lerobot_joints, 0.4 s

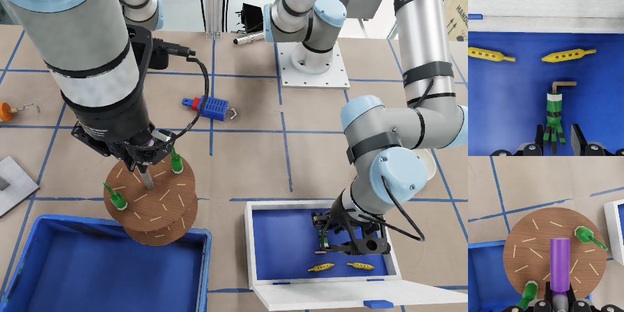R joints 102 -59 38 -70 -90 203, 656 -106 404, 0 0 -100, 20 98 0, 15. L joints -86 -119 -84 -67 89 2, 674 285 115, 0 0 -100, 2 -100 0, 30. Camera 878 10 813, -50 6 -86, 2 100 6
{"right_j1.pos": 102.1, "right_j2.pos": -58.9, "right_j3.pos": 37.7, "right_j4.pos": -69.7, "right_j5.pos": -89.7, "right_j6.pos": 202.9, "right_grip.pos": 17, "left_j1.pos": -85.6, "left_j2.pos": -119.3, "left_j3.pos": -84.1, "left_j4.pos": -67.0, "left_j5.pos": 89.4, "left_j6.pos": 2.1, "left_grip.pos": 34}

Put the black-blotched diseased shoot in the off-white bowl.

{"right_j1.pos": 88.3, "right_j2.pos": -53.4, "right_j3.pos": 29.9, "right_j4.pos": -67.4, "right_j5.pos": -89.6, "right_j6.pos": 203.1, "right_grip.pos": 0, "left_j1.pos": -85.6, "left_j2.pos": -119.3, "left_j3.pos": -84.1, "left_j4.pos": -67.0, "left_j5.pos": 89.4, "left_j6.pos": 2.1, "left_grip.pos": 34}
